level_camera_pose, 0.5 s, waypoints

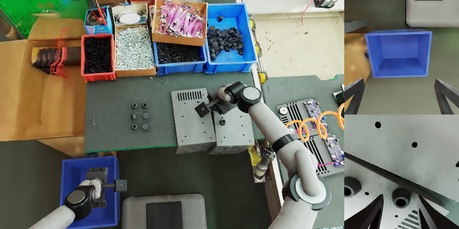R 220 876 334, 0 100 -1, -54 1 84, 41. L -220 970 34, 2 100 -1, 5 -1 -100, 89. Base. Camera 907, 5 94 32, 100 -5 0
R555719334500600499446501584041 L445743258502600499505499400089 B500500500

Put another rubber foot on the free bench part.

R555720334500600500446500584013
